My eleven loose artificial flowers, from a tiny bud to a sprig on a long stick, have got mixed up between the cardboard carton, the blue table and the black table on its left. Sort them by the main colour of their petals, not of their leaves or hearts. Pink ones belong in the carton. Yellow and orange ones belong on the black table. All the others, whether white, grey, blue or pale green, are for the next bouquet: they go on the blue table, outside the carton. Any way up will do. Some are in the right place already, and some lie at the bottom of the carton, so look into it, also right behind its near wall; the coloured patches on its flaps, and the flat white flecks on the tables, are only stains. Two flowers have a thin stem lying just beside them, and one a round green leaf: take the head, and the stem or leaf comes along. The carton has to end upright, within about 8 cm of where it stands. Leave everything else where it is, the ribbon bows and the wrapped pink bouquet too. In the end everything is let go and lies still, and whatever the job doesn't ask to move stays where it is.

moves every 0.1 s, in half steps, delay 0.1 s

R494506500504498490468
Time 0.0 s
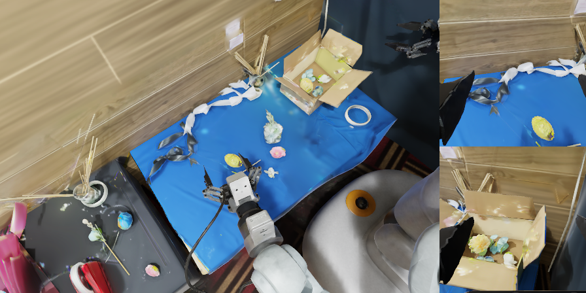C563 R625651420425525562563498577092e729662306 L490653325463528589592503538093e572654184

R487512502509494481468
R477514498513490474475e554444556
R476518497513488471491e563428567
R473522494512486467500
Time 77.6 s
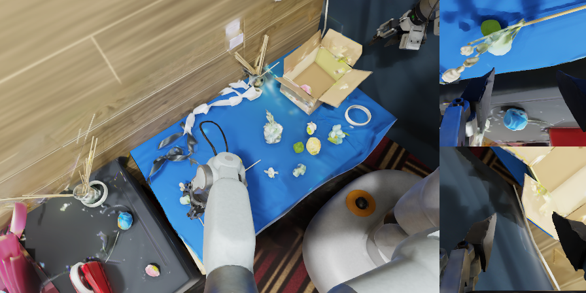C563 R624669425477592532403477498053e727592379 L458709302454589501517509402057e500591224

L468492440500504489500
L467492436500504489500
L467492439498504490500
L468494440500504489500
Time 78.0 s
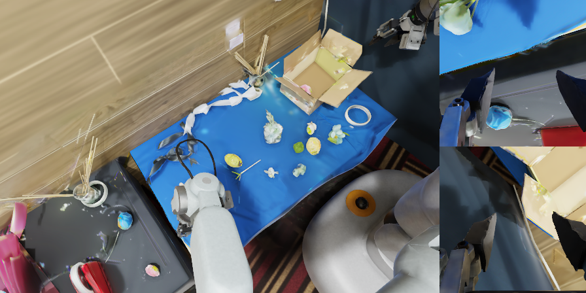C563 R624669425477592532403477498053e727592379 L454708289462592501513507401057e506597210

L465492437500506489500
L464492439500504492500
L464490442501504490500
L465490437501506487500
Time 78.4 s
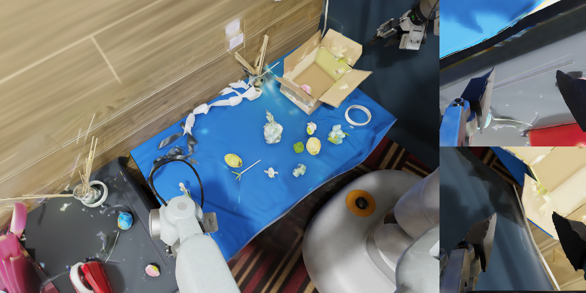C563 R624669425477592532403477498053e727592379 L449707277470595503508505400057e512604201

L464492439501504490500
L466496443500504492500
L469500449500504492500
L469500454501502493500
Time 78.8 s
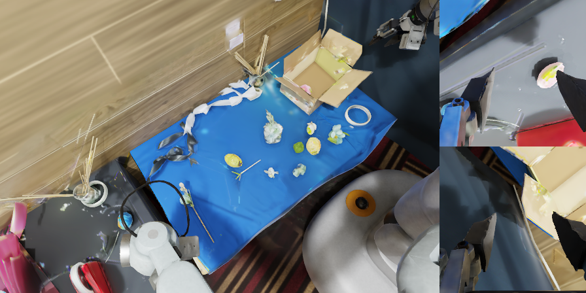C563 R624669425477592532403477498053e727592379 L444707266478597503504504400057e515608197

L476500464501500496500
L482500475501500496500
L487506485
L487510488
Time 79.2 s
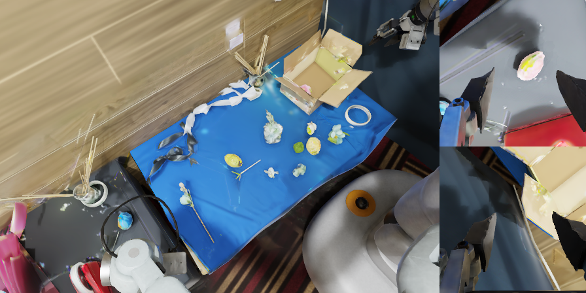C563 R624669425477592532403477498053e727592379 L440707261481598505503505400057e516608197

L493514488499502499500
L495514487
L494512489
L494512489500500497500
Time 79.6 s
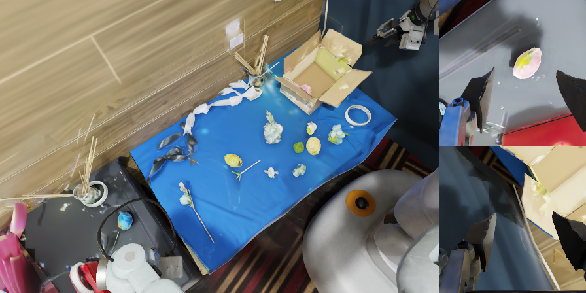C563 R624669425477592532403477498053e727592379 L439710259481598504502505400057e515607197

L494512489
L494508492
L498504493
hold
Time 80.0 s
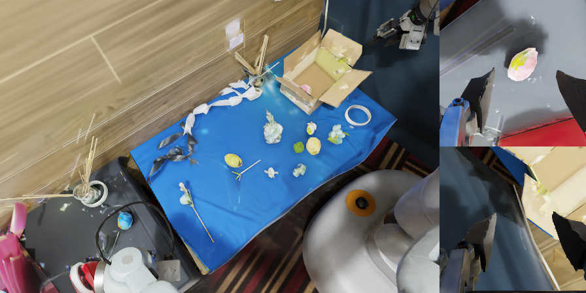C563 R624669425477592532403477498053e727592379 L439711258482598505502505400057e514606198

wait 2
L492520500
L487538502
L489544495
L493538493
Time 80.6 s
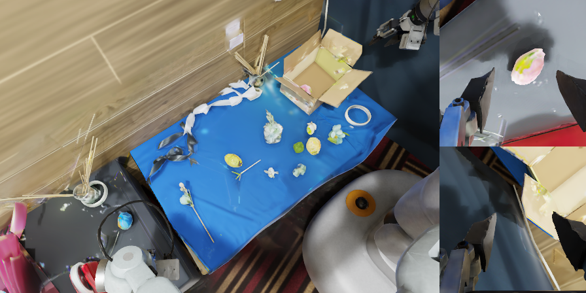C563 R624669425477592532403477498053e727592379 L437717259482598505502506400057e512603201

L497520494499500499460
L498506496499500499460
L499502499500500500460
L500502500500500500471
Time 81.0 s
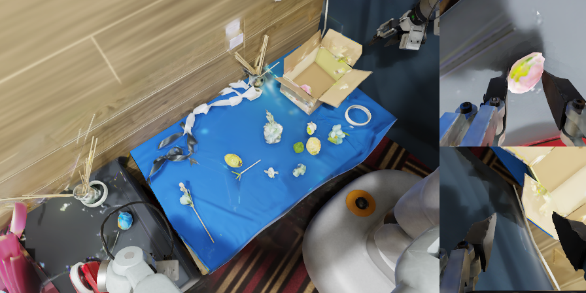C563 R624669425477592532403477498053e727592379 L436719258482598505502505400021e510601204

L501502499500500500481
L501502499500500500481
L501500499500500500481
L500470500
L500440500
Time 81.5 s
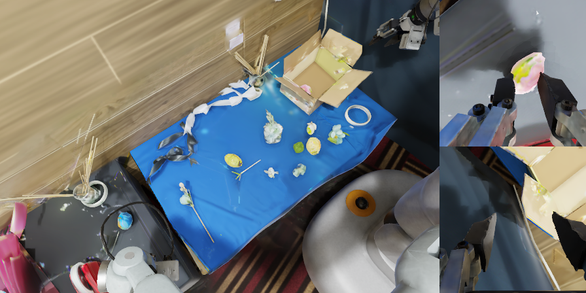C563 R624669425477592532403477498053e727592379 L437718256483599503502503400021e511603202

L496408513
L498394514
L496388513
L496390513
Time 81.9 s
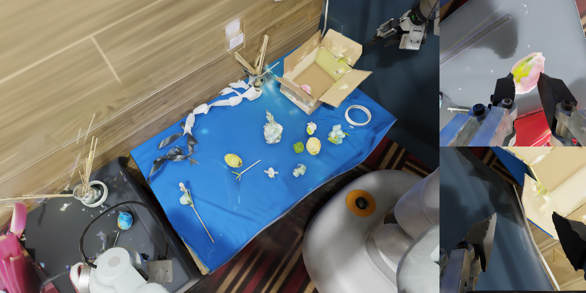C563 R624669425477592532403477498053e727592379 L437699257483599503502503400021e515608198

L496390510
L496390510
L495406509
L496420507
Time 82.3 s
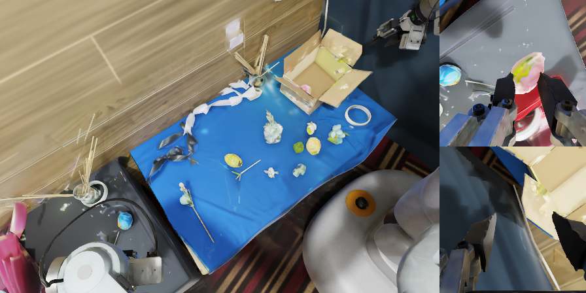C563 R624669425477592532403477498053e727592379 L437679258483598504503505400021e516609197

L499458501
L500482500
L500494503
hold
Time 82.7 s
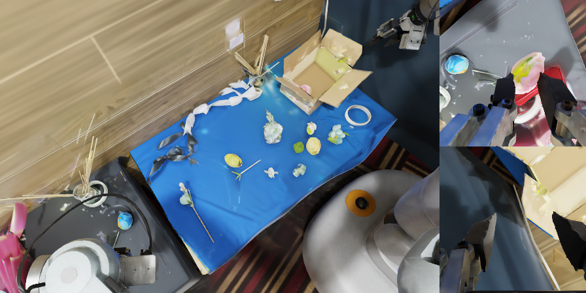C563 R624669425477592532403477498053e727592379 L436674258482598504503505400021e515606197

hold
L499496501
L499496501
hold
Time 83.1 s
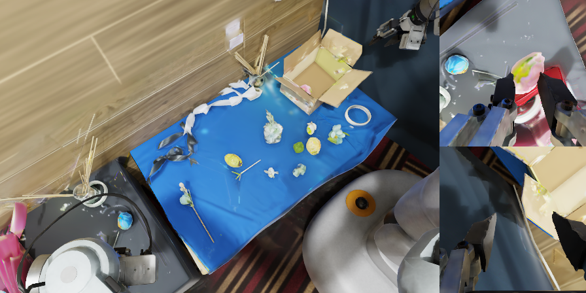C563 R624669425477592532403477498053e727592379 L436673258482598504502505400020e515605197

hold
hold
L503498517503500500490e496498504
L513496565511502497490e486492515
L531494636525504491490e471484533
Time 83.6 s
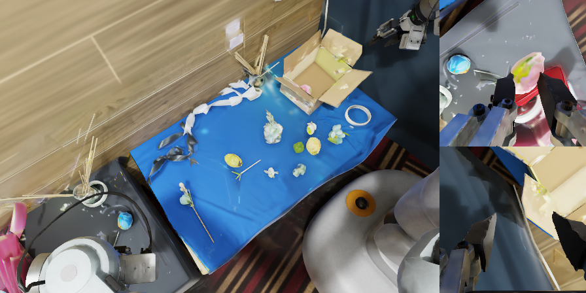C563 R624669425477592532403477498053e727592379 L437673263483598508502508400020e513604199

L553488701533504485490e459478552
L580482745540504480490e451474569
L609474781547504473490e448474585
L641470797547500465490e447476604
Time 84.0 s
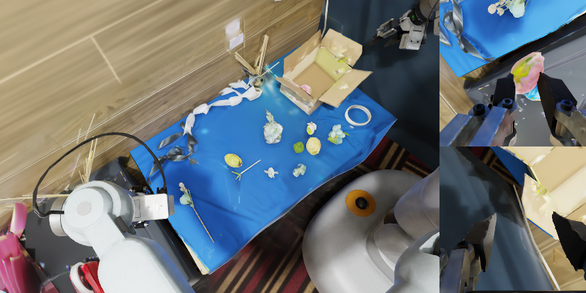C563 R624669425477592532403477498053e727592379 L454668313498593537504538407020e505600212

L668468803544496459490e449480619
L607480678526498475490e471490574
L618484666522494471490e476496579
L657480719525480455490e474500613
